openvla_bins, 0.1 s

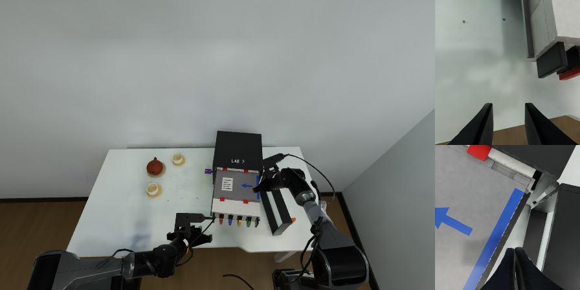R 204 172 831, -17 31 93, 91 -30 27, 0. L -80 322 737, 27 3 96, 96 -7 -27, 24. Camera 945, 1 -64 -77

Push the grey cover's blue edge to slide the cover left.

128 130 129 128 128 128 1 121 127 129 124 136 116 63
